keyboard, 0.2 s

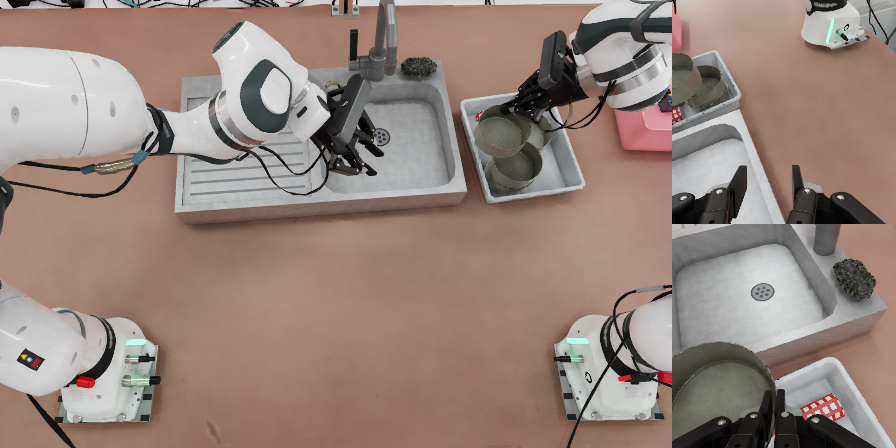R 381 866 616, -58 80 17, 26 -1 97, 8. L 67 779 432, 66 72 -21, -35 6 -93, 41. Camera 1037, -1 93 36, 100 1 0

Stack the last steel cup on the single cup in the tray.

R> d23 f3 w15 q1 x7
